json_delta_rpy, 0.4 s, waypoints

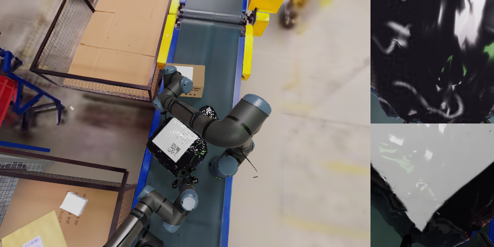R 425 -205 519, -51 36 -78, 43 89 13, 65. L 74 -75 512, 26 -8 -96, -36 -93 -2, 64. Camera 103 -99 1594, 22 -14 -97, -54 -84 0

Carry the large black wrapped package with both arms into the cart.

{"right": {"position": {"x": 6.0, "y": 11.1, "z": 1.6}, "rotation": {"roll": 0.0, "pitch": 0.7, "yaw": 0.6}, "grip": 0.73}, "left": {"position": {"x": 13.6, "y": 12.3, "z": 6.3}, "rotation": {"roll": -0.6, "pitch": -0.7, "yaw": 0.8}}}
